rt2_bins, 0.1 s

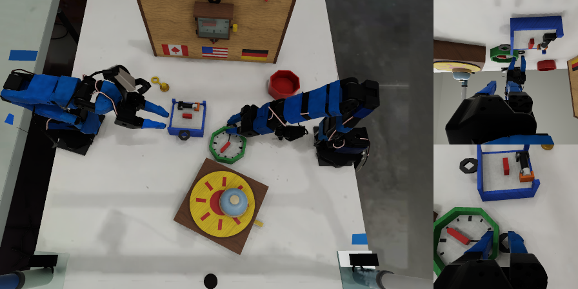R 36 -63 26, 8 66 -75, 99 -11 1, 18. L -4 91 120, -5 -87 -49, 100 -6 1, 18. Camera -258 -45 623, 37 2 -93, 7 -100 0

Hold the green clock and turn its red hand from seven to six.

0 128 129 130 128 128 128 213 128 128 128 128 128 128 214
